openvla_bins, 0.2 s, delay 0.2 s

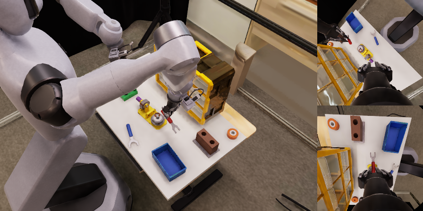R 43 54 1252, -14 51 85, -74 52 -43, 18. L -134 -97 1302, 21 70 68, -98 12 18, 20. Camera 1128, 0 -63 -78

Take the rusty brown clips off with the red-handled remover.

132 144 130 116 134 117 0 124 123 130 122 115 117 59
